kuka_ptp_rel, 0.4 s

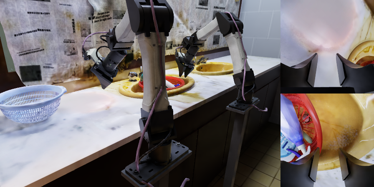R joints -19 117 88 -38 -16 -3, 432 -411 56, 44 15 -89, -17 -96 -24, 45. L joints -20 100 72 -22 -23 -56, 437 193 120, 69 16 -70, 55 -75 36, 44. Camera -296 663 367, 69 -65 -33, -69 -73 0

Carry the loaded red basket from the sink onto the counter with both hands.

R: PTP_REL {A1 0.10, A2 0.08, A3 0.12, A4 -0.24, A5 -0.08, A6 0.11}
R: GRIP(43.8)
L: PTP_REL {A1 -10.85, A2 9.89, A3 5.69, A4 10.31, A5 -1.43, A6 5.29}
